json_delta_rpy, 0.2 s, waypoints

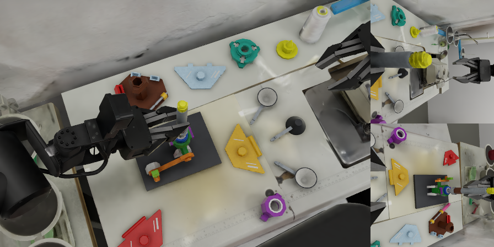R 318 -322 246, 6 70 -71, 100 -9 0, 43. L 359 -29 203, 0 -93 -37, -100 1 -4, 20. Camera 148 47 799, 32 -14 -94, -39 -92 0

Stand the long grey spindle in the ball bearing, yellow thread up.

{"right": {"position": {"x": -0.1, "y": -0.2, "z": -0.3}, "rotation": {"roll": 0.0, "pitch": 0.0, "yaw": -0.1}, "grip": 0.41}, "left": {"position": {"x": -1.0, "y": 0.2, "z": -4.9}, "rotation": {"roll": 0.1, "pitch": 0.2, "yaw": 0.0}, "grip": 0.00}}
